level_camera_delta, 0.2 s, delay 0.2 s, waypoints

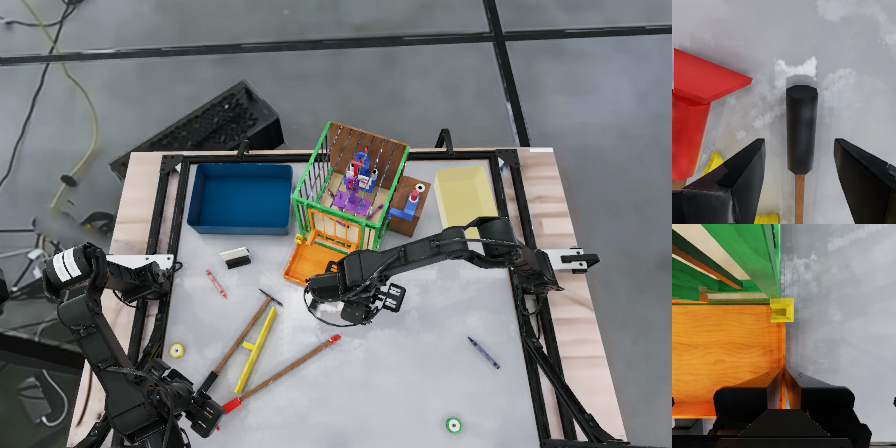R 56 1002 265, 7 98 17, 93 0 -37, 3. L -313 973 32, 11 98 16, -84 1 55, 37. Camera 1026, -1 92 40, 100 1 0

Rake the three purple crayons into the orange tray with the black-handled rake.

R500500501500500500497 L500514504501501500501
